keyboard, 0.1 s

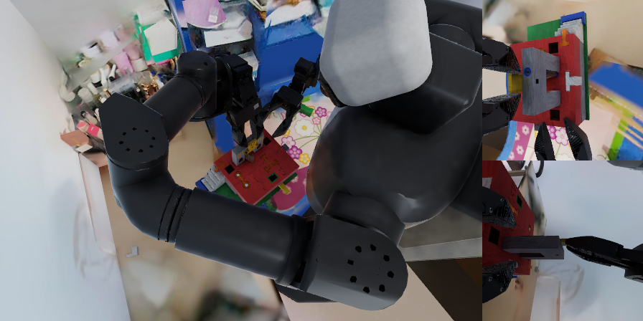R 78 872 416, -56 -1 -83, -83 1 56, 47. L 27 788 347, 18 96 -22, 78 0 63, 27. Camera 1000, 0 94 34, 100 0 0

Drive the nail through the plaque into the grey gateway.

L> a1 w1 k1 x27
